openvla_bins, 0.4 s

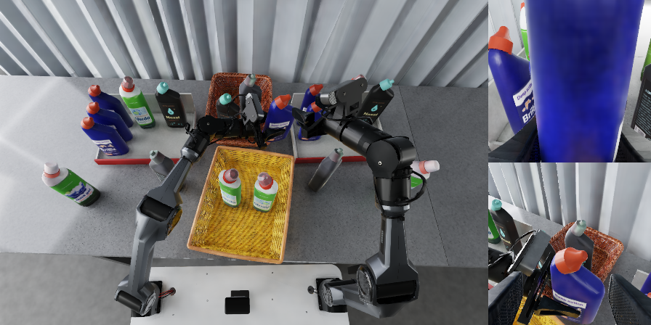R 148 -128 637, -51 -51 69, 85 -44 31, 64. L 103 -115 847, 93 -12 34, 26 89 -38, 43. Camera 926, 1 -44 -90

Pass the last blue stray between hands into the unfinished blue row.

128 126 125 131 126 128 165 144 123 135 160 132 134 0
